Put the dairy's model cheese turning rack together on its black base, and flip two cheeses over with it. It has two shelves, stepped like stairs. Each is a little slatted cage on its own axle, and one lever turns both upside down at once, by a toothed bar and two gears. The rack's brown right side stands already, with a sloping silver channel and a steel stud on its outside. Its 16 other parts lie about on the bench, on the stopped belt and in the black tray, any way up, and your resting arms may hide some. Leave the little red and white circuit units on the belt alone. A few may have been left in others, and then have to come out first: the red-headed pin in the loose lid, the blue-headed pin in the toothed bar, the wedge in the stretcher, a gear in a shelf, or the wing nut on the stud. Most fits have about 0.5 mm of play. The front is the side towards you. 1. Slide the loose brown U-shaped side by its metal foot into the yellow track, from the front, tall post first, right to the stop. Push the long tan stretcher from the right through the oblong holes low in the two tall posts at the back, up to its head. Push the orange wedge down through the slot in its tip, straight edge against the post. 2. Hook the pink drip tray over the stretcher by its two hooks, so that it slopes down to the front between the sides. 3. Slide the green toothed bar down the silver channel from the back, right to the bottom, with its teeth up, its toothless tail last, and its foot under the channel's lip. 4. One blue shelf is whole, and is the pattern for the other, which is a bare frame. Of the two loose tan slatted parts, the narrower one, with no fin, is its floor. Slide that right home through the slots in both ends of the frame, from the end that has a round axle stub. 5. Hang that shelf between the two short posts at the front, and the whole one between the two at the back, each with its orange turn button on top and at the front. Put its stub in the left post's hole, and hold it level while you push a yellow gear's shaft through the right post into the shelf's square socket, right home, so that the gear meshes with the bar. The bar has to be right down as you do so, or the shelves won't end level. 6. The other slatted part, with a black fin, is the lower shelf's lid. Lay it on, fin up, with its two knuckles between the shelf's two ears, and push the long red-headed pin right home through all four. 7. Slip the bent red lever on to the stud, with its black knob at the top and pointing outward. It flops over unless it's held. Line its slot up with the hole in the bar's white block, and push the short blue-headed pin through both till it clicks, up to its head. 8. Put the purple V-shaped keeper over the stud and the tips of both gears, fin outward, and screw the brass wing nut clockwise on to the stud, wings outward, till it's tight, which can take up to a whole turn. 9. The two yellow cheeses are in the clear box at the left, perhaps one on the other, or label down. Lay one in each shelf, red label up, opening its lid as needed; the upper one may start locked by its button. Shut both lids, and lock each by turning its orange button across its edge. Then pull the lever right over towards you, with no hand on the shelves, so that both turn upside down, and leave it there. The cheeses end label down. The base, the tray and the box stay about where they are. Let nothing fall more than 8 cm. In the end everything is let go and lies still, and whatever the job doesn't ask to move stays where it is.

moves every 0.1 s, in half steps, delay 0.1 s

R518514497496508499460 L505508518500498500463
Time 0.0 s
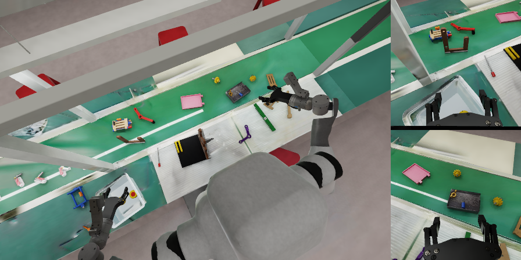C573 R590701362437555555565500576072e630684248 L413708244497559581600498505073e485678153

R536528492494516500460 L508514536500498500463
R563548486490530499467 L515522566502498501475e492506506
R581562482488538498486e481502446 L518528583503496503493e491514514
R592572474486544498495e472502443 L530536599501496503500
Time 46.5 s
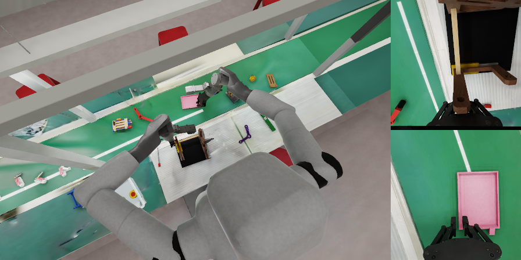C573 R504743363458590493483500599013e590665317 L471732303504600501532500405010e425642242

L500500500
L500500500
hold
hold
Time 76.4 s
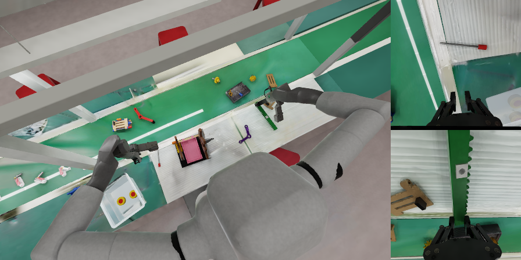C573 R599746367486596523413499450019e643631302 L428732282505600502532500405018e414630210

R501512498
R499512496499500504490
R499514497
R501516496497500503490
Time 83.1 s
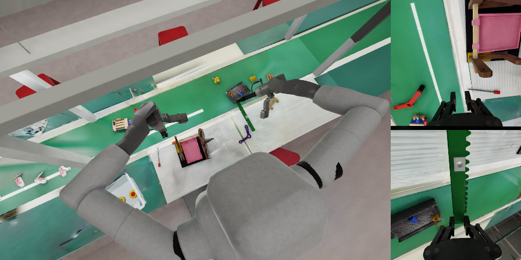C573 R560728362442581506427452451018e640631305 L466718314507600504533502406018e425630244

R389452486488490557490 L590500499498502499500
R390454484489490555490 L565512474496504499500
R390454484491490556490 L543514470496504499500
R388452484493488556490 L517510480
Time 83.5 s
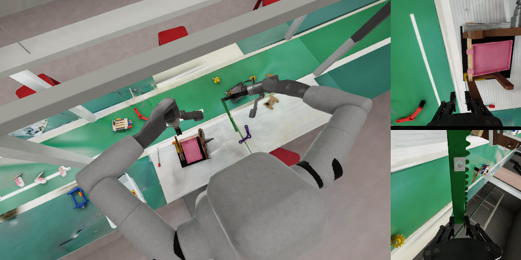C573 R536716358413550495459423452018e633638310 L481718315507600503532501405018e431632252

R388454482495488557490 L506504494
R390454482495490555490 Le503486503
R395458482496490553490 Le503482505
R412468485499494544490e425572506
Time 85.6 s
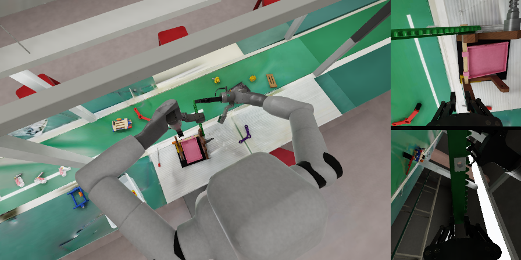C573 R499707350402490482518413454018e606663315 L482719313507600502532500405018e431631253

R503510490e510512488
R504508493
R502506492
R503506490
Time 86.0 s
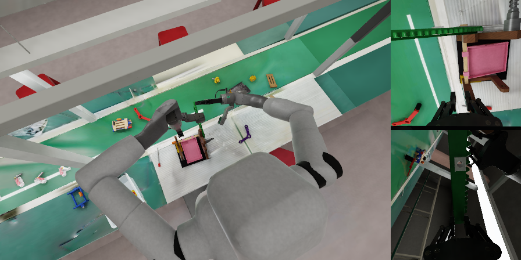C573 R500708348402490481517413453018e606664314 L482719313507600502531500405018e431631253

R504506493
R504506493
R502506492
R502506492
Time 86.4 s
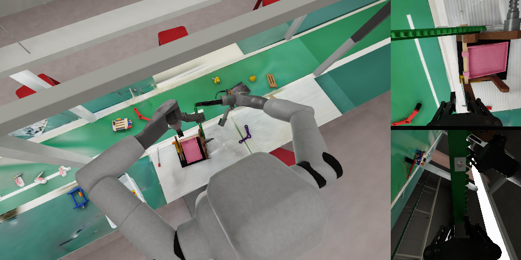C573 R500709347402490481518413454018e607665314 L482719313507600502532500405018e431631253

R505506491
R505508491
R503508490
R504512489
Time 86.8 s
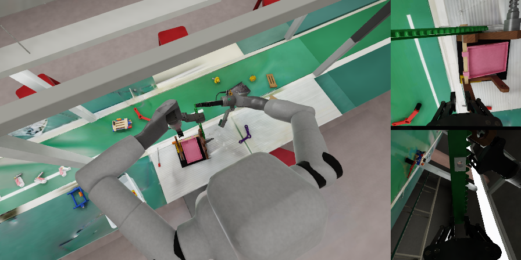C573 R501710346402490482518413453018e608665313 L482719313507600502532500405018e431631253

R504510487e510512488
R504506489e510510488
R503502497
hold
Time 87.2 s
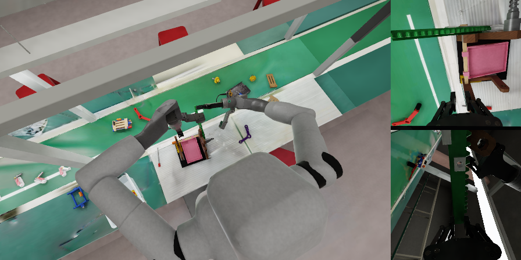C573 R501711344402490482517413453018e609666312 L482719313507600502532500405018e431631253

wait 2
R501500498500500500514
R500500500500500500510
R500500500500500500508
hold
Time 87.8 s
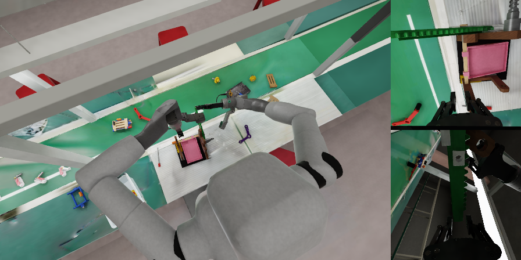C573 R501711343402490482517413453026e610666312 L482719313507600502532500405018e431631253

hold
hold
R522502505
R541504509
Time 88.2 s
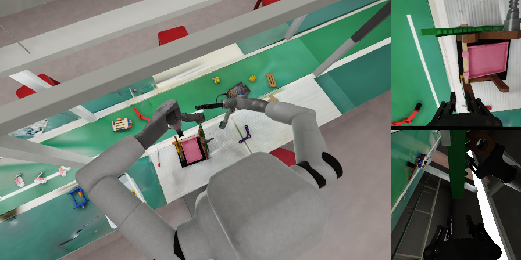C573 R502711343402490481518413453026e610666312 L482719313507600502532500405018e431631253

R536496526509498480481
R518484537515494461481
R495460542525492455488
R481460534528492452500
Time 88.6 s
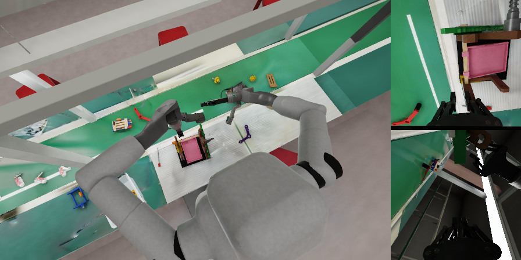C573 R507711349403511479502415448007e616658314 L482719313507600502532500405018e431631253

R470466516525492462500
R465478504522492469500
R468498490514494481500
R467504483509496492500e486510504
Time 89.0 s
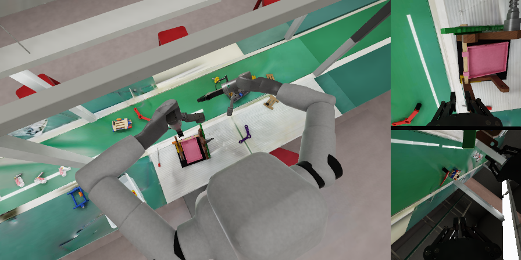C573 R502707352411540479483426435004e617649318 L482719313507600502532500405018e431631253

R480518477e495516496
R490518472
R503522471
R509522471
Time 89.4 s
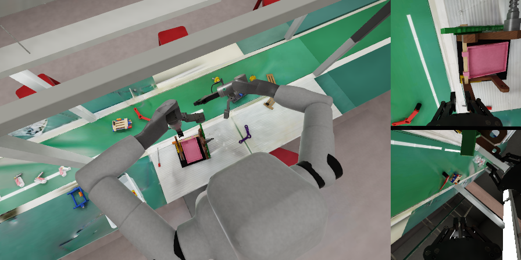C573 R498709347412543478482429432004e616650318 L482719313507600502532500405018e431631253

R512522470
R512522468
R512522468
R512522468
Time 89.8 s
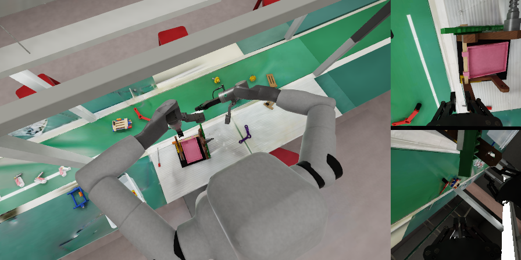C573 R500713341412543479482429432004e620651316 L482719313507600502532500405018e431631253

R510522469
R512522470
R512522468
R512522468
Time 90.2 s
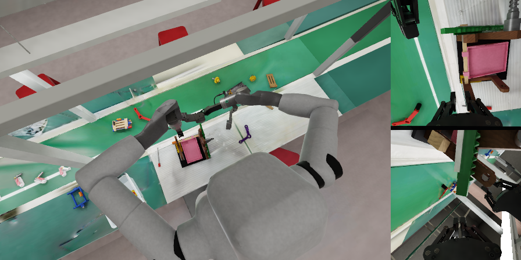C573 R502717334412542479482428432004e623652314 L482719313507600502532500405018e431631253

R512522470
R510520474
R507512485
R504506495
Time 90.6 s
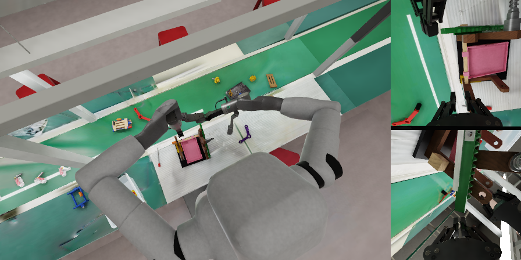C573 R504721329412543478482428433004e625652312 L482719313507600502532500405018e431631253

hold
hold
R501504498
R501504496
R502504494
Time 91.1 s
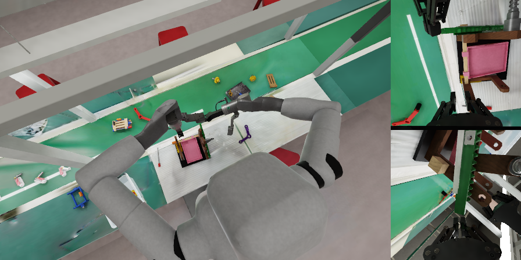C573 R505721328412543478482428433004e625652312 L482719313507600502532500405018e431631253

R504504495
R504506495
R502506494
R502506492
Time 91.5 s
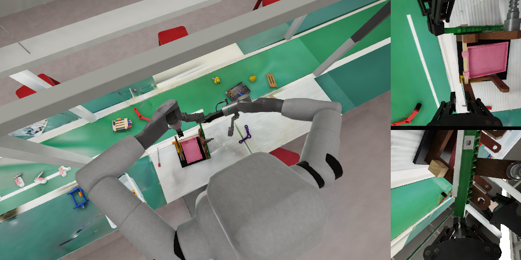C573 R505722327412543479482429432004e626652311 L482719313507600502532500405018e431631253

R503506490
R502506492
R500500500
R500500500500500500500
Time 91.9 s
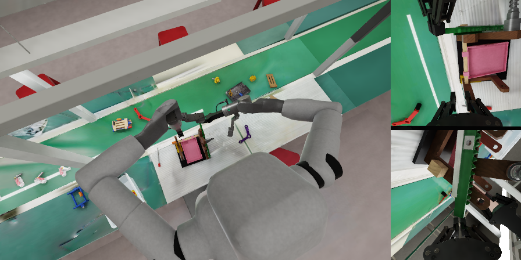C573 R505722327412542479482429432004e626652311 L482719313507600502532500405018e431631253

hold
hold
R510494516 L494496519503494497517
R517488533 L488492538506488494517
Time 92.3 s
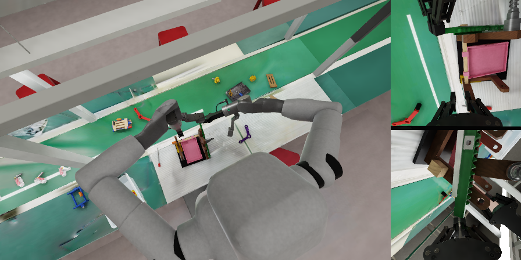C573 R505721327412542479482429432004e627652311 L482719314507600503532500405021e431631253

R544496560503514490527 L460496553511476491511
R563506572503524482527 L436500557514466490500
R583516576503530478518 L405512543518458489500
R590516581505534478500 L390522530520456490500
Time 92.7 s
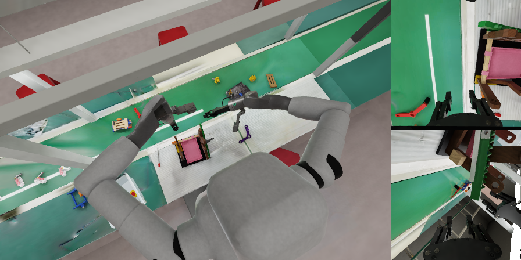C573 R516722339414550490468432435028e631648309 L473718325512598514549507413035e428635248

R598518583505536477500 L379530517520456490500
R596522583503536476500 L381530513520456490500
R596520583503536478500 L379532506520454490500
R596520581503538478500e524492478 L379532506520454490500
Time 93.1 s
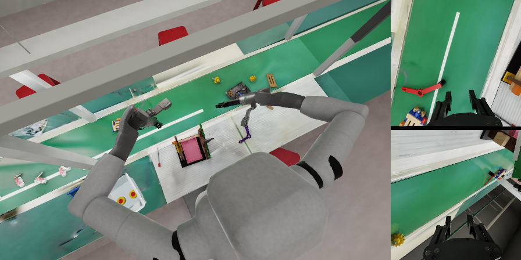C573 R535727356424564513441441445030e638642304 L448723330511593534575515435035e421644234

R599522584503538478500e519496481 L377534503520452490500
R599524579503538478500 L377532503521452488500
R601524580503540478500 L379534500521452486500
R598520583503542482500 L374534500521450486500e510550461
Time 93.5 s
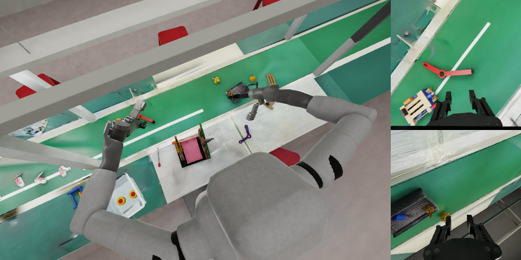C573 R556732373443575534419454464030e642641302 L424728332504586552593515467035e420652222

R599520584503542482500 L377534499521450486500e516552469
R600520582503542482500 L380534500522448482500
R594518582503542484500 L398530497520456483500
R594518582503544484500 L411526497517462486500
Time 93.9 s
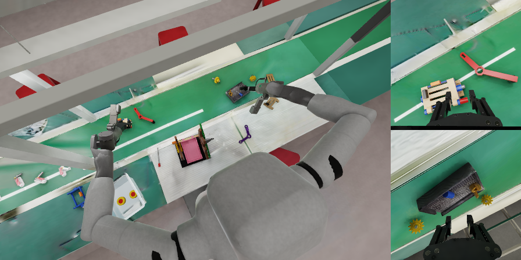C573 R577737389466580549406467490030e641642302 L399733334493576565600507503035e422660217

R580512573504538487500e480532510 L438520497512474489500
R566508563505532491500e479532508 L457516497509482492500
R550512541504526495500 L480508498503490497500
R535510528501518496500 L495506496
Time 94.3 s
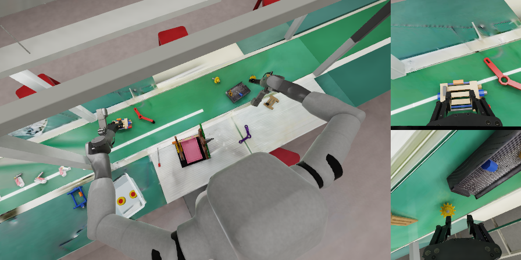C573 R593739403488581558404475515030e637647304 L387736334486571569598499521035e424664217

R514504515501508498500
R504498508
R498496506
R499496504
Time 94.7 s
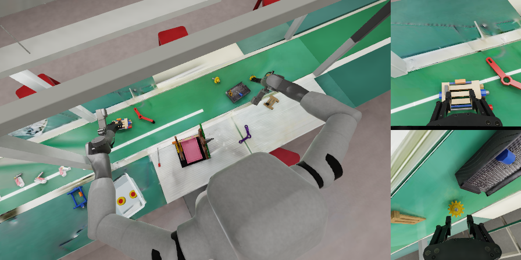C573 R596741405492581558405476520030e636648305 L387737333485571569598499522035e424664217

R499496504
R499496504
R499496504
R499496504
R499496504
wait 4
L500506508
L499512516502502501500
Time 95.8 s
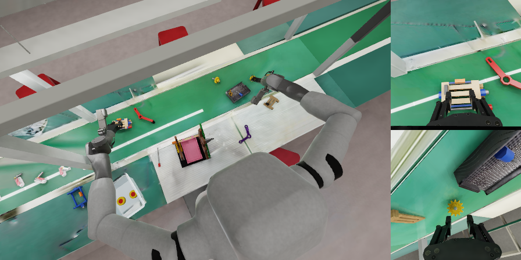C573 R596740406492581559405476520030e636648305 L387737334485571569598499522035e424664218

L496520526
L493526529
L493526529
L492524525
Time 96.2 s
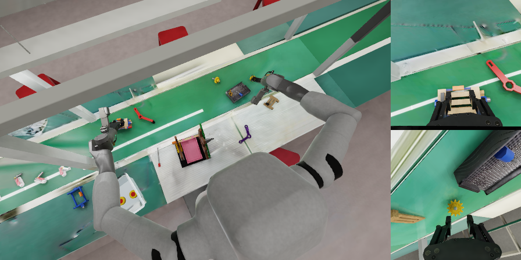C573 R596740406492581559405476520030e635648305 L387742339486570570598499521035e427666224

L491514516
L495508509
L494502505500500500465
L497500501500502500465
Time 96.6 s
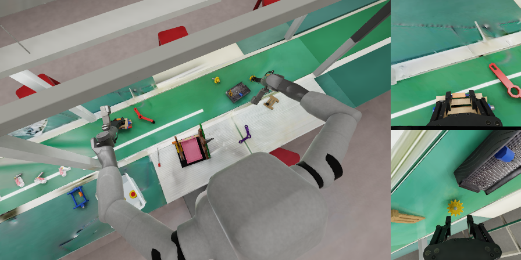C573 R596740406492581559405476520030e635648305 L386745342486570570598499521029e429667230

L496498501500502500477
L496498499500500500477
L496498499500500500477
L497498501
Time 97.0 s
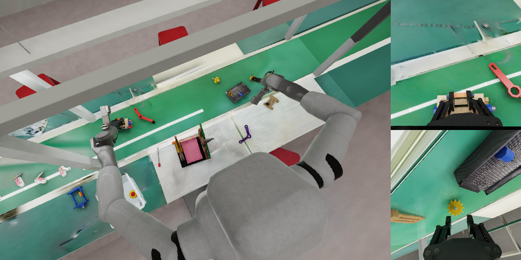C573 R596740406492581559405476520030e635648305 L386745342487571570598498520024e429666230

L496498499
L496498499
L496498499
L496498499
L496498499
L496498499
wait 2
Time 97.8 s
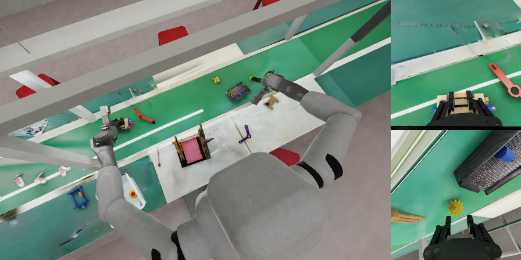C573 R596740406492581559405476520030e635648305 L386745342487571570598498520024e429666230

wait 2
L499478502
L499458502
L525456500499512502490
L552466493497526503490
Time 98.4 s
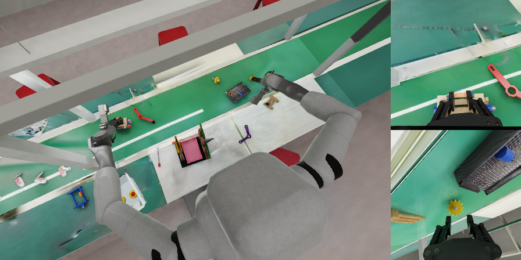C573 R596740406492581559405476520030e635648305 L387740341488571569598499519024e427665228

L583484482495544503490
L599496472495554503490
L602500469497558501490
L603502467498560499490
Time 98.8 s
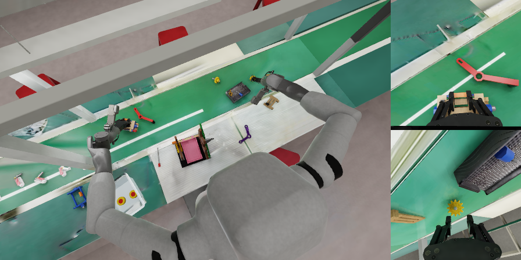C573 R596740406492581559405476520030e635648305 L404737337510573568599501486024e423661222

L597502465501558498490e498498493
L594500467501558496490e503504503
L587502469502554494490
L580504473501550496490
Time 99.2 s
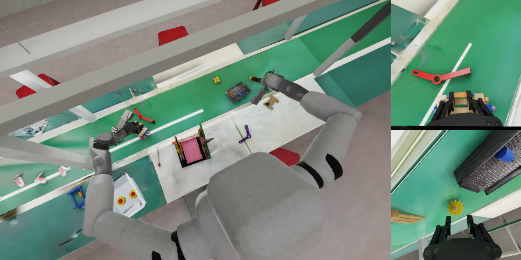C573 R596740406492581559405476520030e635648305 L425737330539572557583499444024e423660221

L558512483501536498490
L541520490503524499490
L519530493500512500490
L505536497
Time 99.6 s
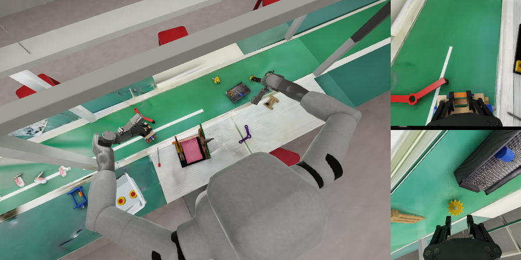C573 R596740406492581559405476520030e635648305 L436739327553571547567499426024e424661224

L501524498
L503510499
hold
hold
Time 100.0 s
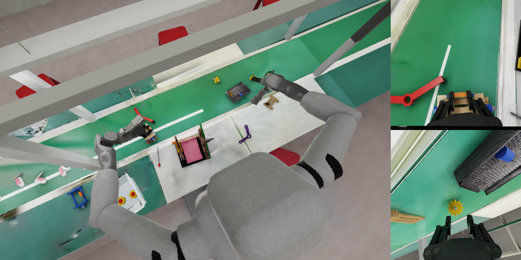C573 R596740406492581559405476520030e635648305 L436743326553571546567499425024e425662226

hold
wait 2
L500506500
L500508500
L500506500
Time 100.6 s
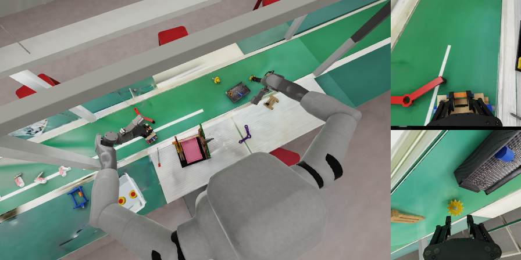C573 R596740406492581559405476520030e635648305 L436744326553571546567499425024e425662227

L500506500
L500508500
L500508500
L500506500
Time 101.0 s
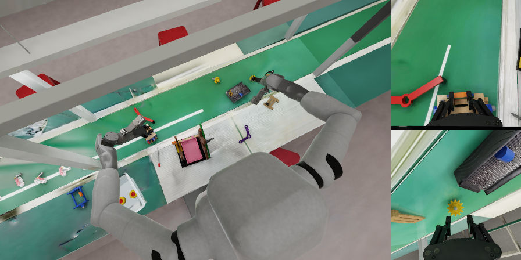C573 R596740406492581559405476520030e635648305 L436745326553571546567499425024e426663227

L500508500
L500500500
L500500500
hold
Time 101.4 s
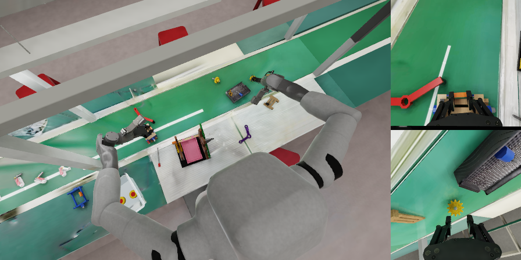C573 R596740406492581559405476520030e635648305 L437745327553571546567499425024e426663228

hold
hold
L500500500500500500514
L500500500500500500513
L498500499500500500511
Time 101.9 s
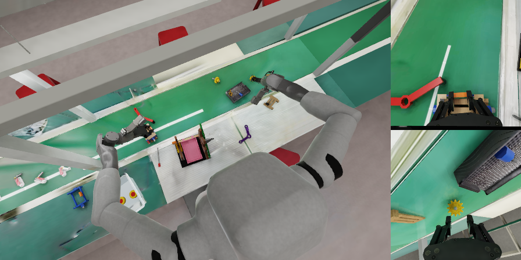C573 R596740406492581559405476520030e635648305 L437745327553571546567499425029e426663227

hold
hold
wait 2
L491488489
L479474479
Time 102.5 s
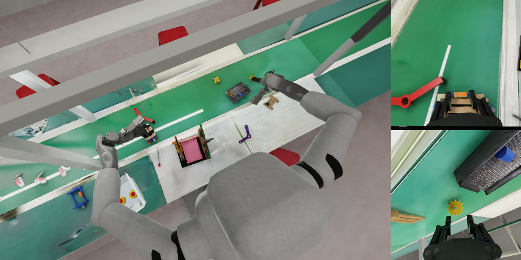C573 R596740406492581559405476520030e635648305 L436745326553571546567499425036e426663227

L470462474500496500537
L470454474500492500537
L488470479501474503524
L505490485501456504507
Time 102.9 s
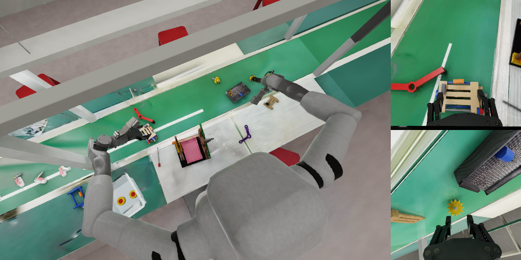C573 R596740406492581559405476520030e635648305 L430738322549571550572499430069e422659218

L524502476497450503500
L524502476499446504500
L527504475499446504500
L529506474499446502500e517528445
